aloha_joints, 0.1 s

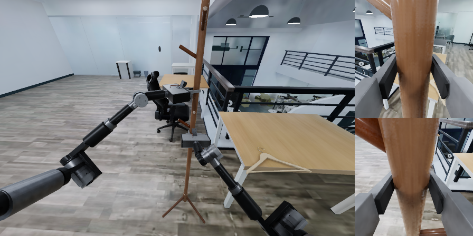R joints 134 -91 -128 -89 -19 65 42, 743 -90 1022, 96 3 -28, 3 -100 -2, 33. L joints -145 -92 137 -85 -57 33 11, 748 -95 1301, 41 -91 -2, -91 -41 1, 33. Torso joints 568. Base. Head 0 32. Camera 136 -1 1519, 84 1 -54, 1 -100 0
[-2.536, -1.599, 2.394, -1.478, -0.996, 0.576, 0.186, 0.40, 2.335, -1.587, -2.226, -1.555, -0.328, 1.136, 0.725, 0.40, 0.568, 0.000, 0.000, 0.000, 0.000, 0.559]

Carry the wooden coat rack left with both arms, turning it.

[-2.457, -1.626, 2.400, -1.593, -0.578, 0.624, -0.127, 0.00, 2.343, -1.515, -2.230, -1.581, -0.150, 1.039, 0.643, 0.00, 0.568, 0.000, 0.000, 0.000, 0.000, 0.560]
